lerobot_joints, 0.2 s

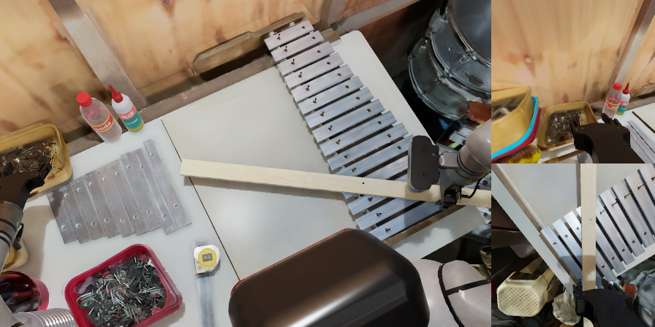R joints -15 88 -89 -119 -140 -107 130, 105 -425 94, -10 -16 -98, 83 -55 1, 56. L joints -19 -115 54 73 133 57 -131, 518 332 152, 79 -20 -58, -25 -97 0, 64. Camera 121 33 907, 26 -13 -96, -45 -90 0
{"right_j1.pos": -14.9, "right_j2.pos": 87.6, "right_j3.pos": -89.0, "right_j4.pos": -118.8, "right_j5.pos": -140.0, "right_j6.pos": -106.6, "right_j7.pos": 130.2, "right_grip.pos": 87, "left_j1.pos": -19.2, "left_j2.pos": -115.3, "left_j3.pos": 53.6, "left_j4.pos": 73.5, "left_j5.pos": 132.8, "left_j6.pos": 56.6, "left_j7.pos": -131.3, "left_grip.pos": 100}

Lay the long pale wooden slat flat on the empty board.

{"right_j1.pos": -14.7, "right_j2.pos": 87.4, "right_j3.pos": -90.0, "right_j4.pos": -118.5, "right_j5.pos": -140.6, "right_j6.pos": -106.9, "right_j7.pos": 129.9, "right_grip.pos": 86, "left_j1.pos": -19.2, "left_j2.pos": -115.3, "left_j3.pos": 53.6, "left_j4.pos": 73.5, "left_j5.pos": 132.8, "left_j6.pos": 56.6, "left_j7.pos": -131.3, "left_grip.pos": 100}
